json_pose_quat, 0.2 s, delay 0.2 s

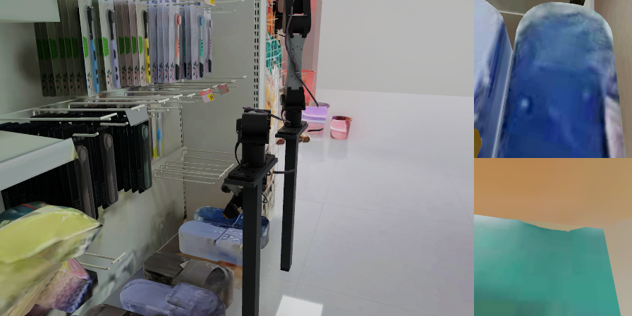R 277 -504 813, 84 -1 -54, 0 -100 2, 94. L 236 -147 160, 74 -2 -67, 8 -99 12, 94. Camera -298 1091 848, 35 -88 -33, -93 -37 0
{"right": {"position": [0.277, -0.504, 0.813], "rotation": [0.008, 0.878, 0.004, 0.479], "gripper": 0.094}, "left": {"position": [0.236, -0.147, 0.160], "rotation": [0.038, 0.912, 0.059, 0.404], "gripper": 0.094}}

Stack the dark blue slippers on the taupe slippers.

{"left": {"position": [0.235, -0.148, 0.129], "rotation": [0.045, 0.912, 0.062, 0.403]}}
